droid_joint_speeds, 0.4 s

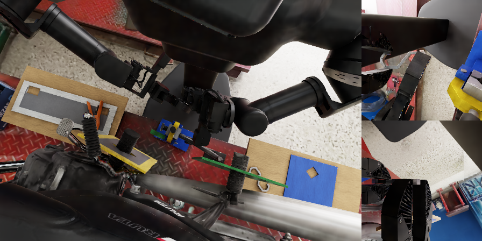R joints 3 -54 74 -104 65 -10 -9, 55 -1 100, 11 87 -48, 44 39 81, 8. L joints 17 33 -44 -119 127 33 79, -3 -7 145, -43 -40 -81, 28 -91 30, 33. Camera 246 31 926, -16 -5 -99, -30 95 0

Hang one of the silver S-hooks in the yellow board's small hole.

[0.00, 0.00, 0.00, 0.00, 0.00, 0.00, 0.00, 1.00, 0.00, 0.00, 0.00, 0.00, 0.00, 0.00, 0.00, 0.53]
